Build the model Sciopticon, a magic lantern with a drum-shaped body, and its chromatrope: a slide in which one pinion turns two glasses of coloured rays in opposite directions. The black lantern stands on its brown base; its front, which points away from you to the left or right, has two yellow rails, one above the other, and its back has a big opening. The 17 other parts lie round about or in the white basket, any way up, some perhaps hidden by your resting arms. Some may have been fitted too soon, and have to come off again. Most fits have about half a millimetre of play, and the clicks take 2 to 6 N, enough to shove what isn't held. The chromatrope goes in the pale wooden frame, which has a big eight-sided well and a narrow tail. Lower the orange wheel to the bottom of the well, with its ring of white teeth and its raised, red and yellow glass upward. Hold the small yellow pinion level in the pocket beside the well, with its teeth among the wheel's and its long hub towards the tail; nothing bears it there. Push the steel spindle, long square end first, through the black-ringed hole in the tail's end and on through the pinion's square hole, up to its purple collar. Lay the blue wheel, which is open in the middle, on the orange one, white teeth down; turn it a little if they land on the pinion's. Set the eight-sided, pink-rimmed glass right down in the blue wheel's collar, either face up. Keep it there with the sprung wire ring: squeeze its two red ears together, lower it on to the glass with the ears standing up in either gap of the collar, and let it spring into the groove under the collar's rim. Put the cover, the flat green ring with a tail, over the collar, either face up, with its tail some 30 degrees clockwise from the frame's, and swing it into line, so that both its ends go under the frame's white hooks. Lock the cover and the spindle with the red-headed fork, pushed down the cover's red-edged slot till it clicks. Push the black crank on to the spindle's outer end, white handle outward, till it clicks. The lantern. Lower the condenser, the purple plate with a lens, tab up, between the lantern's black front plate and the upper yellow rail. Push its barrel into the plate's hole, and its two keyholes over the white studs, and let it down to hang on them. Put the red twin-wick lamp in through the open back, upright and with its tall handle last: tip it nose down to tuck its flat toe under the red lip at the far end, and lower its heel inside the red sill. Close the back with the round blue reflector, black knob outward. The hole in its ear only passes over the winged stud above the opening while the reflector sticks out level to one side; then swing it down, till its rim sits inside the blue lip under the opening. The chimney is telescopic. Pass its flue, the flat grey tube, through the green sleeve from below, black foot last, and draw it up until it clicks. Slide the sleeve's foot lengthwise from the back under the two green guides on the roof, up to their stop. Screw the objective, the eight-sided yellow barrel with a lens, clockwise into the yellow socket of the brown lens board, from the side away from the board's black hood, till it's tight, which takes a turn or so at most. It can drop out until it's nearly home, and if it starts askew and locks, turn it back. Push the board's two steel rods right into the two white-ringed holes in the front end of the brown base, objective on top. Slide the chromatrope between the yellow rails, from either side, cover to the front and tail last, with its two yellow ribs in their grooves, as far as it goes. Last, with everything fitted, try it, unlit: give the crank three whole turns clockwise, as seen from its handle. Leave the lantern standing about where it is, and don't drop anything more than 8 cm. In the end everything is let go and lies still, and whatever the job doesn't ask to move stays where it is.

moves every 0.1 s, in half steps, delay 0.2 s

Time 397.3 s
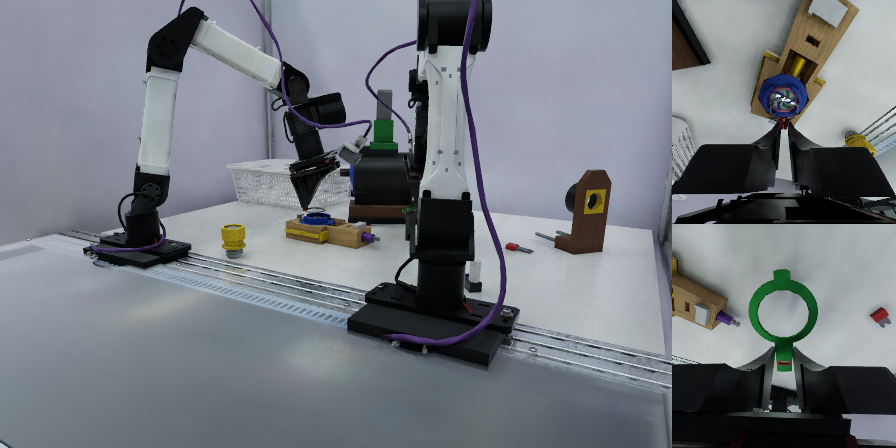C514 R542550485500597526600502493028 L483552512528596501482506402011

L514494501498504492490
L514494501498504492490
L512494500499502494490
L508494502
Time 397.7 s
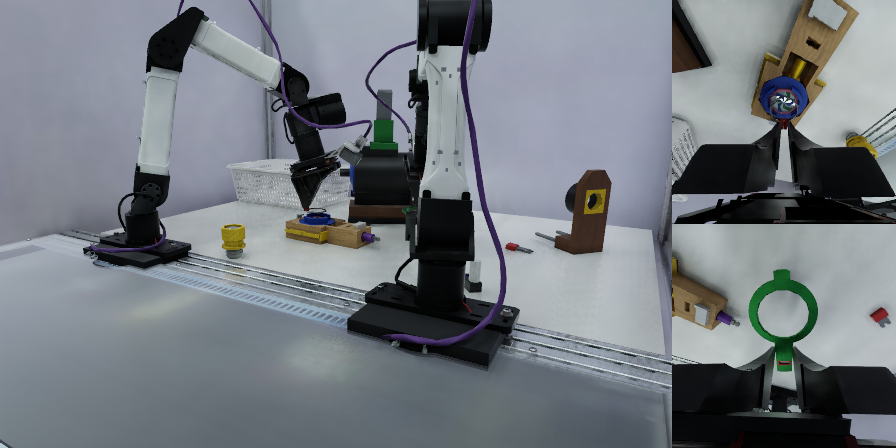C514 R542550485500597526600502493028 L483552512529596501481506402011

L504494502
L502496503
L502496503
L503496501
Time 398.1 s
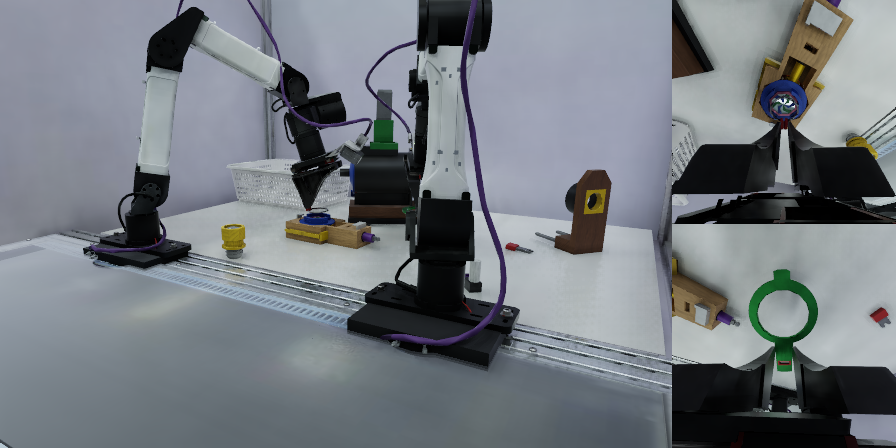C514 R542550485500597526600502493028 L484552512531595500481506402011

L503496501
L503496501
L503496501
L503496501
L503496501
L503496501
L503496501
L503496501
L503496501
L503496501
L503496501
L503496501
L503496501
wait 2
